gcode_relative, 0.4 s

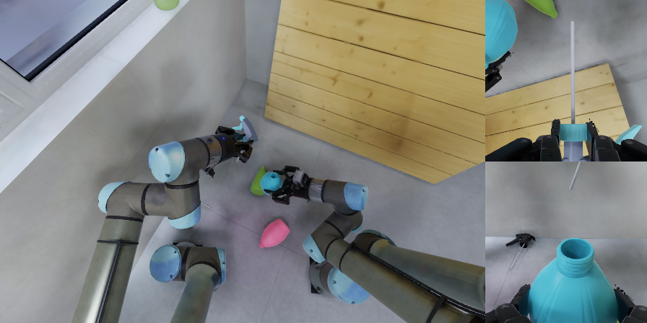R 318 -40 225, 29 79 -55, 94 -34 1, 81. L 390 56 411, 61 -46 -64, 67 74 10, 28. Camera 59 15 965, 41 7 -91, 9 -99 -4

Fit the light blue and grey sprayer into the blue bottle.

T1 G91 G1 X0.0 Y0.0 Z0.0 A0.0 B0.0 C0.0 S41.8
T2 G91 G1 X-59.0 Y-72.0 Z27.6 A-7.5 B0.2 C-17.1 S0.0
